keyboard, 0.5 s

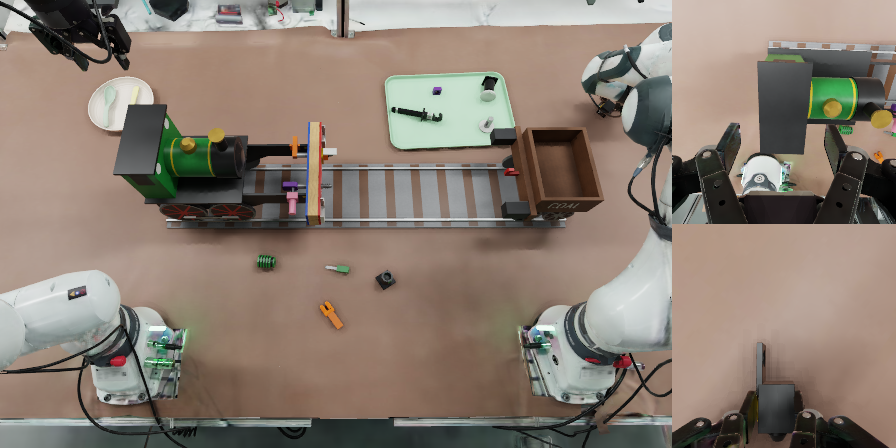R 815 1015 758, 21 96 18, 65 0 -76, 31. L -432 583 534, 0 100 -1, 100 0 3, 70. Camera 1039, -1 94 35, 100 1 0

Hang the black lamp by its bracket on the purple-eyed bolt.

R> r30 s1 x31
